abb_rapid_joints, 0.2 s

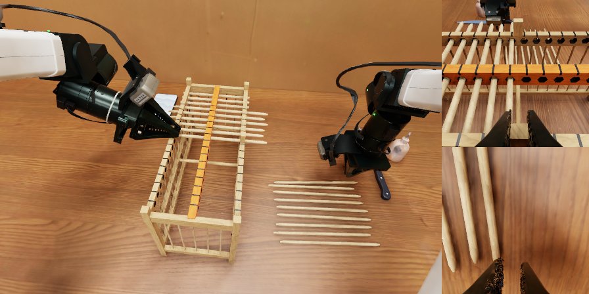R joints -10 121 87 -54 0 -104, 398 -325 37, 5 0 -100, 100 6 5, 14. L joints -3 110 83 -62 66 89, 351 80 187, -4 -91 -41, -100 4 0, 12. Camera 23 -31 523, 66 3 -75, 7 -100 2
T_ROB_R: MoveAbsJ [-10.1,121.3,87.4,-53.6,0.0,-104.2], vmax, fine, tool0;
T_ROB_R: g_MoveTo 14.1;
T_ROB_L: MoveAbsJ [-2.7,110.0,83.1,-62.4,65.8,89.2], vmax, fine, tool0;
T_ROB_L: g_MoveTo 12.0;

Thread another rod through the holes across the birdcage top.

T_ROB_R: MoveAbsJ [-11.3,121.7,85.4,-53.0,0.8,-105.9], vmax, fine, tool0;
T_ROB_L: MoveAbsJ [-2.8,111.3,83.8,-63.3,65.3,89.7], vmax, fine, tool0;
T_ROB_L: g_MoveTo 0.0;
